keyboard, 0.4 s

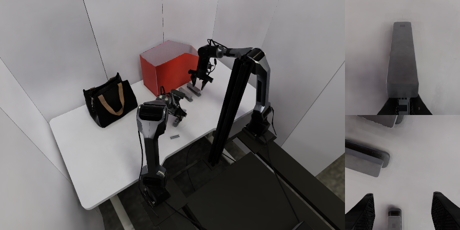R 149 866 919, -9 99 -11, 85 2 -53, 49. L 24 902 746, 24 90 37, 84 0 -54, 9. Camera 992, 0 78 63, 100 0 0

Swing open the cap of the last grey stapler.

L> d27 r17 w43 x1
